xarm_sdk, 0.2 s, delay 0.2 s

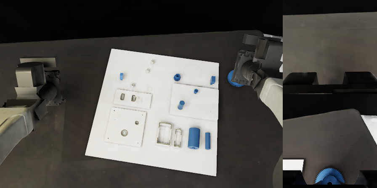R 527 -374 25, 67 -16 -73, -23 -97 1, 29. L 505 222 18, 70 -4 -71, -5 -100 1, 10. Camera 154 -14 735, 42 -4 -91, -7 -100 1
right.set_servo_cartesian([527.4, -374.1, 24.9, 179.5, -43.5, -12.8])
right.set_gripper_position(332)
left.set_servo_cartesian([505.1, 222.2, 17.6, 179.6, -44.5, -2.4])
left.set_gripper_position(114)

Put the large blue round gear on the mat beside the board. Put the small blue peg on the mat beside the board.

right.set_gripper_position(208)
left.set_servo_cartesian([509.4, 230.7, 18.9, 180.0, -45.2, -2.2])
left.set_gripper_position(45)
